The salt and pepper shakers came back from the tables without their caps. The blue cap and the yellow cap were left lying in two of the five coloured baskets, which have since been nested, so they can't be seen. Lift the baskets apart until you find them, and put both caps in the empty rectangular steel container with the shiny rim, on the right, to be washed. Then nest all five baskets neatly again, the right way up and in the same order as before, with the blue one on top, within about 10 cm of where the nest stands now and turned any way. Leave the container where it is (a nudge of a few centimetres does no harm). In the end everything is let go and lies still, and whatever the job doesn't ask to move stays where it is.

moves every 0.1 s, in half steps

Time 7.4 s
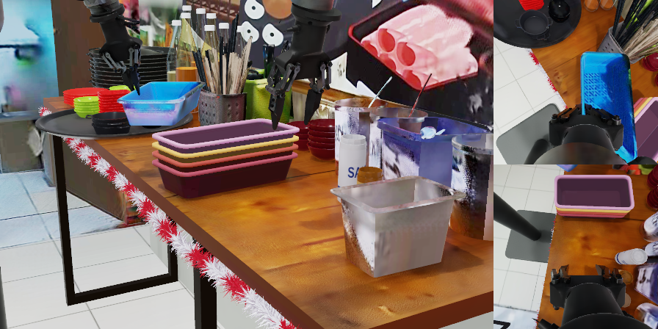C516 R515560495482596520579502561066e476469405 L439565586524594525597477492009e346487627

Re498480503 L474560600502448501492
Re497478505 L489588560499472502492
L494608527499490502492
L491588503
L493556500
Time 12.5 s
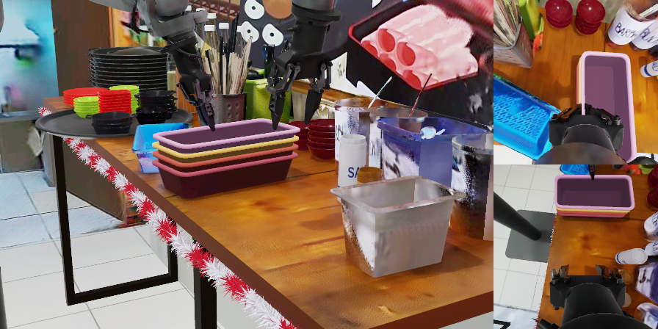C516 R515560495482596520579502561066e475465406 L477579562534594497553478418009e382492621

L497464501499500502492
L494416501
L489380505
L449414512501476496492
L407466520502452497492
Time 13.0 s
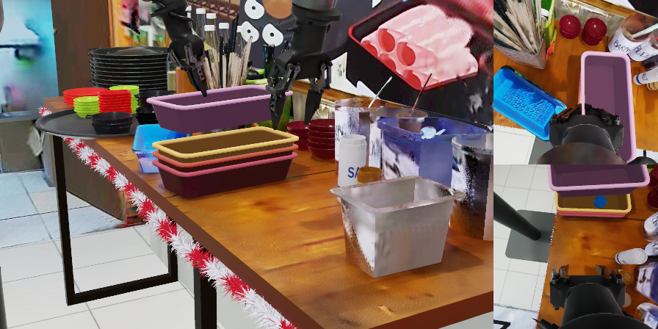C516 R515560495482596520579502561066e475465406 L471562565535594502564478426009e375485623

L367510515501446503492
L363514515500446500492
L375520530500442500492
L388522539499440502492
L412528571500440500492
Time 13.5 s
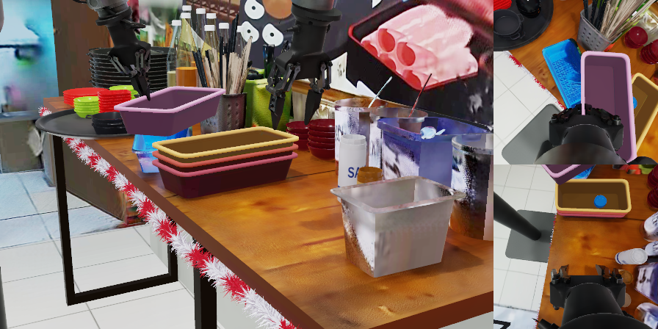C516 R515560495482596520579502561066e475465406 L445565573529594518592478466009e356486627

L429532600500438500492
L455534604499442502492
L478532595500448500492
L492534562500470500492
L495536530500490500492
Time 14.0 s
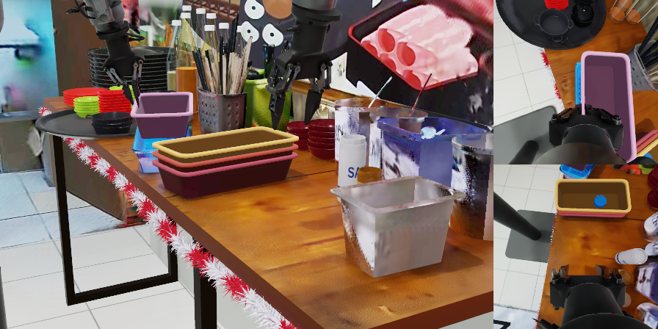C516 R515560495482596520579502561066e475465406 L438573596519594528597478509009e343489627

L496522509
L497508505
L499500504
L499500504
hold
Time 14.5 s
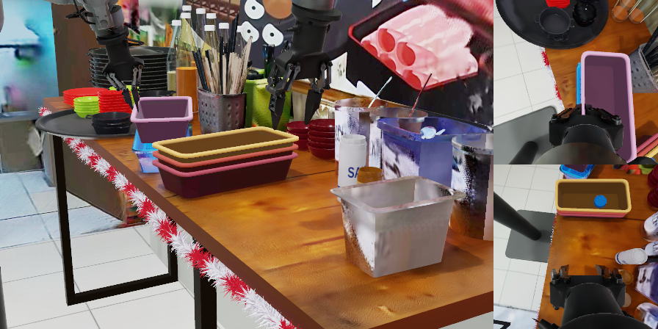C516 R515560495482596520579502561066e476465407 L437576597519594528597478510009e342490627

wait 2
R496504517 L500516500
R492506531 L500530500
R480514566 L497548501
R471520594 L500556500
R463526614498498499500 L497546498
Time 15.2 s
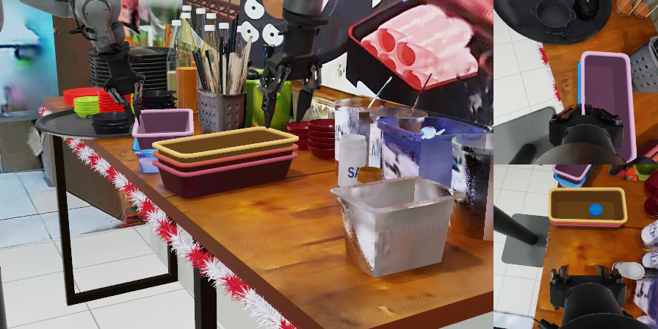C516 R513562507482596521580502560066e479465414 L437584598519594529597477510009e343492627

R462526619e530490604 L497532498
R460528622e526492613 L501514498500502500522
R465530618496496499500 L498506499499502502522
R460536618 L499490494500500500518
R458536621 L497480493500500500506
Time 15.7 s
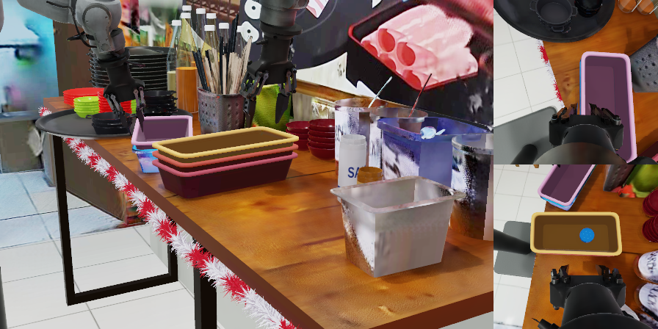C516 R505568537483597520580502560066e485465440 L437588598518594528597478510028e344493627

R460538608 L496458485
R466538595e496512600 L492444483
R474528564e494502575 L497452483
R483520539497498498500 L499468487
R493510517 L497486493
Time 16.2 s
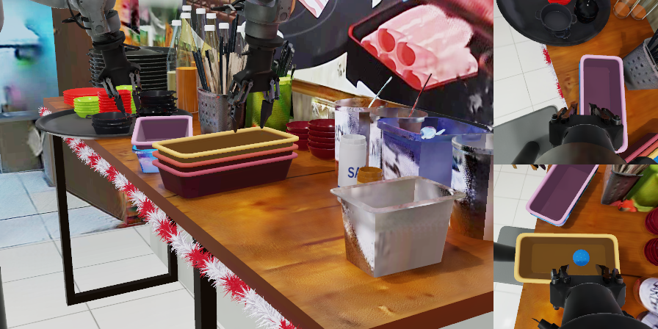C516 R498575557483597519579502561066e484468460 L435578595519594529597478509029e342490627

R497506505 L498494496
L498498496
L499498494
L499498497
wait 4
R497520505
R493540510
R486562514
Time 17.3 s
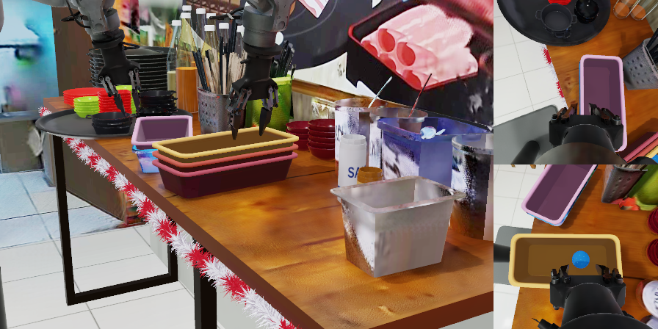C516 R498579558483597519580502561066e484470462 L435578595519594528597478509029e342490627

R485574516
R485560512
R488542507e496510521
R496518507500500500470e494496516
R500506500498500499470
